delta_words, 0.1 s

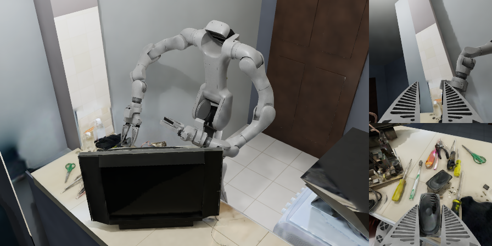R -333 1281 1670, -21 82 -53, -93 0 37, 53. L -105 1063 1572, -89 -29 34, 27 26 93, 55. Camera 1347, 0 56 83, 100 0 0

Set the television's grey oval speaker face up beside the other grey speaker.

R right 3 down 15 tipaway 0 close 10 L right 0 open 1
